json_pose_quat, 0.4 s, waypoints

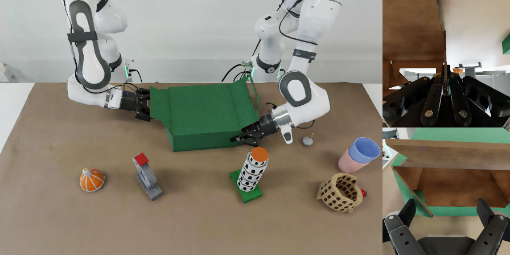R 383 -120 87, -6 92 -38, 100 8 4, 87. L 520 154 68, 8 -84 -54, 100 10 0, 4. Camera 1045 -31 878, -58 3 -81, 2 100 2
{"right": {"position": [0.383, -0.120, 0.087], "rotation": [0.398, -0.555, -0.620, -0.387], "gripper": 0.087}, "left": {"position": [0.520, 0.154, 0.068], "rotation": [0.354, 0.591, 0.650, -0.321], "gripper": 0.004}}

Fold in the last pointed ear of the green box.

{"right": {"position": [0.400, -0.076, 0.080], "rotation": [0.407, -0.561, -0.617, -0.373]}, "left": {"position": [0.513, 0.160, 0.053], "rotation": [0.351, 0.597, 0.655, -0.303], "gripper": 0.000}}
